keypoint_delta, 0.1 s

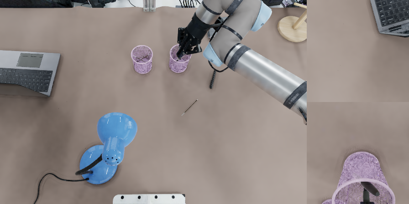R 115 692 465, -36 91 -22, 50 -1 -87, 10. L -827 569 217, -9 100 0, 94 8 -32, 87. Camera 796, 1 94 34, 100 -1 0

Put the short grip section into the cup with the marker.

R498509498505500492495500508 L500500500504500499496500501
